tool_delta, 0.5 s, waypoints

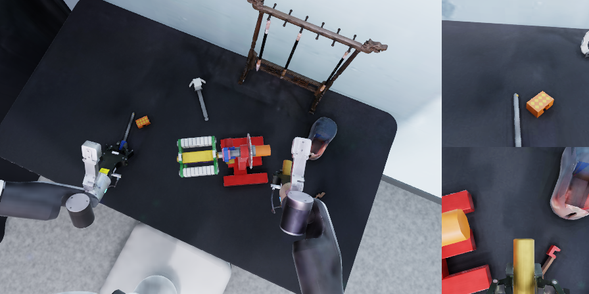R 193 961 151, 11 87 48, 98 -2 -19, 24. L -317 1013 250, 21 52 83, 97 -2 -24, 15. Camera 1029, 0 97 24, 100 0 0

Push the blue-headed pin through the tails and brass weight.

R470469475493531462476 L526528476489497500485
